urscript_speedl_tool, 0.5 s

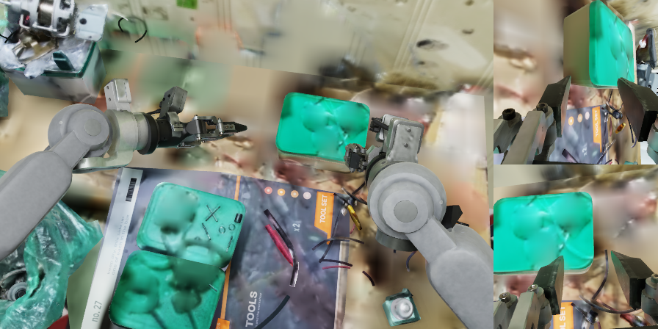R 214 862 433, 4 77 63, 99 4 -12, 46. L -22 896 487, 80 51 31, 57 -80 -17, 42. Camera 1010, 0 91 42, 100 0 0

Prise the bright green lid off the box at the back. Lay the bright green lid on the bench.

speedl(in_tool([0.039, -0.015, 0.043, -0.07, -0.23, 0.05]), a=5) # right
rq_move(158) # right
speedl(in_tool([0.027, -0.002, 0.059, -0.17, -0.10, -0.13]), a=5) # left
rq_move(141) # left
